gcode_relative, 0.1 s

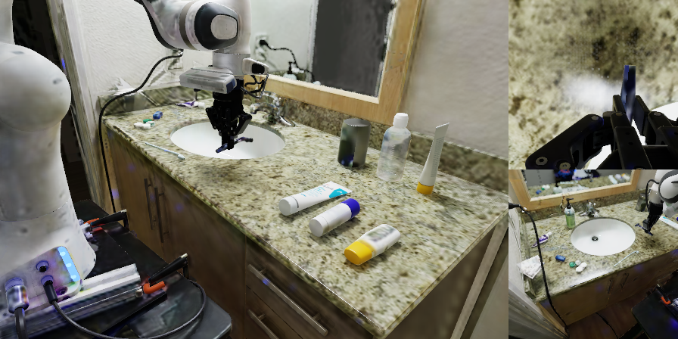R 441 7 64, -4 -1 -100, -13 99 0, 15. Camera -98 -579 373, 66 61 -43, 68 -73 2

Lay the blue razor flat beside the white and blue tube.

G91 G1 X-4.3 Y-13.8 Z-2.5 A0.1 B0.0 C-1.4 S0.2
